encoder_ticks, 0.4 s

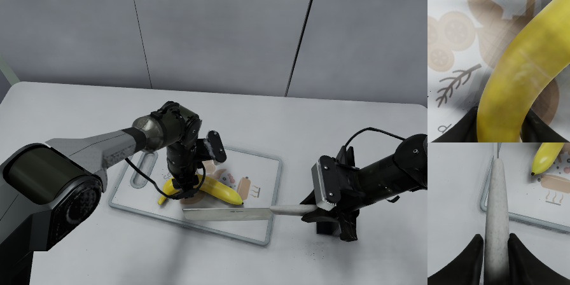R joints 9 99 -59 39 58 -110, 290 -139 126, -4 56 -83, 100 9 1, 18. L joints -27 126 -90 2 58 41, 378 113 29, 0 3 -100, -94 -34 -1, 34. Camera 18 8 710, 57 6 -82, 10 -99 0
2148,3179,1378,2493,2712,798,18,1738,3478,1030,2076,2705,2518,34

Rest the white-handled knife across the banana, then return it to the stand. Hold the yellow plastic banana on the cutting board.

2148,3179,1378,2493,2712,798,0,1727,3437,1075,2083,2685,2257,0
